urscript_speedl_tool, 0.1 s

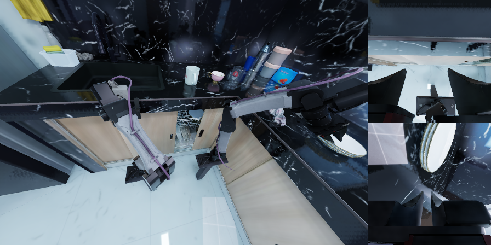R 591 258 221, 84 54 -8, 55 -83 7, 15. L -253 404 407, -20 56 80, 97 -1 24, 87. Camera 335, 8 72 69, 99 -11 0

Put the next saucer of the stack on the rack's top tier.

speedl(in_tool([-0.001, 0.004, 0.069, -0.07, 0.00, -0.05]), a=5) # right
rq_move(212) # right
speedl(in_tool([0.000, 0.000, 0.000, 0.00, 0.00, 0.00]), a=5) # left
rq_move(0) # left
